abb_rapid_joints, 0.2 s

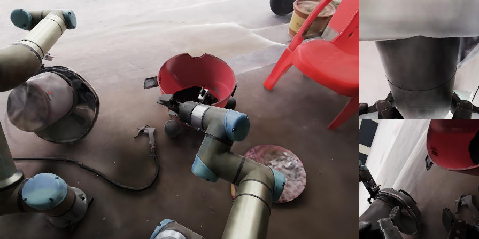R joints 84 -113 135 -140 -32 194, 386 23 346, 33 81 -47, 12 -54 -83, 66. L joints 114 -57 68 -59 -65 -75, 379 738 217, -73 14 -67, -68 -7 73, 73. Camera -73 -208 975, 55 21 -81, 36 -93 0
T_ROB_R: MoveAbsJ [84.5,-113.1,134.6,-139.8,-32.2,194.1], vmax, fine, tool0;
T_ROB_R: g_MoveTo 65.6;
T_ROB_L: MoveAbsJ [114.0,-57.5,68.5,-59.5,-65.2,-75.2], vmax, fine, tool0;
T_ROB_L: g_MoveTo 73.4;

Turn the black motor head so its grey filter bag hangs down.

T_ROB_R: MoveAbsJ [87.5,-111.0,134.4,-145.6,-33.4,198.4], vmax, fine, tool0;
T_ROB_R: g_MoveTo 65.9;
T_ROB_L: MoveAbsJ [113.1,-57.5,68.3,-60.9,-63.3,-72.9], vmax, fine, tool0;
T_ROB_L: g_MoveTo 33.3;
